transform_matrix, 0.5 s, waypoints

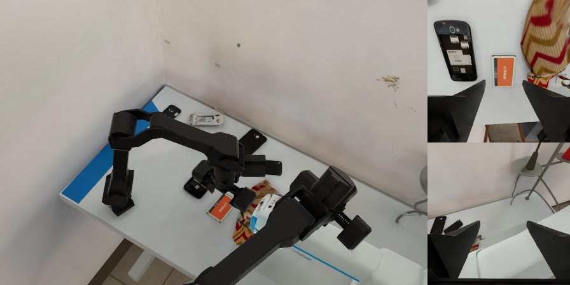R 352 -240 285, 75 -4 -66, -3 -100 2, 86. L 234 29 64, -3 0 -100, 23 -97 -1, 67. Camera -138 -379 1133, 37 44 -82, 77 -63 0
right matrix: 0.665 -0.033 0.746 0.352 -0.009 -0.999 -0.036 -0.240 0.747 0.017 -0.665 0.285; gripper: 0.086
left matrix: 0.974 0.227 -0.026 0.234 0.227 -0.974 0.005 0.029 -0.024 -0.010 -1.000 0.064; gripper: 0.067

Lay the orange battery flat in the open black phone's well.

left matrix: 0.971 0.240 -0.016 0.232 0.240 -0.971 0.002 0.029 -0.015 -0.005 -1.000 0.014
